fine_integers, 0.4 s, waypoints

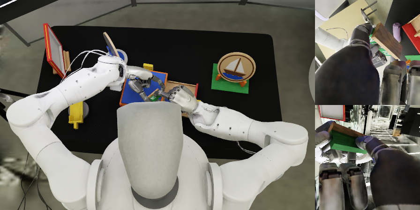R 352 10 198, 25 89 -38, -59 -17 -79, 10, tips -38 -87 194, -37 -103 195, -22 -79 98, -2 -81 91, 17 -86 81. L 363 16 189, -64 -48 -60, 74 -61 -30, 64, tips -50 62 198, -51 139 198, -24 80 97, -4 80 92, 15 86 82. Camera -12 -11 1218, 31 1 -95, 3 -100 0
35244,975,19819,-17999,7826,1801,975,-3761,-8692,19436,-3714,-10347,19472,-2228,-7936,9753,-213,-8061,9078,1682,-8638,8148,36292,1633,18906,23609,13298,-13459,6362,-5024,6184,19792,-5078,13883,19838,-2420,7986,9724,-430,8005,9229,1488,8595,8205

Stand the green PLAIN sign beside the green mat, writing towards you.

35200,1013,19840,-18004,7889,1783,1594,-3911,-8425,19576,-3757,-10491,19537,-2228,-7936,9753,-219,-8072,9067,1681,-8639,8148,36292,1633,18906,23631,13342,-13431,2034,-5025,6180,19792,-5078,13883,19838,-2419,7984,9726,-431,8005,9229,1488,8595,8204
